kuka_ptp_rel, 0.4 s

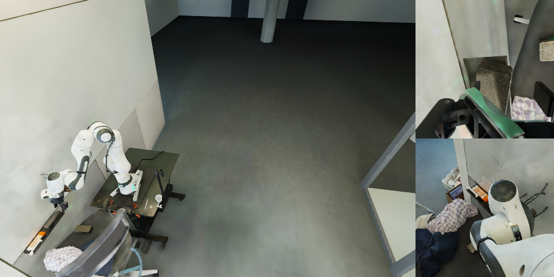R joints -18 -14 -17 -150 -22 152 -13, 395 -280 193, 17 -23 -96, 11 97 -21, 66. Camera 980 988 1608, -74 -17 -65, -22 97 0

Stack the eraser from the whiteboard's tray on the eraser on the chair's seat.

PTP_REL {A1 0.06, A2 -0.07, A3 -0.08, A4 -0.08, A5 -0.10, A6 0.04, A7 0.09}
GRIP(66.5)
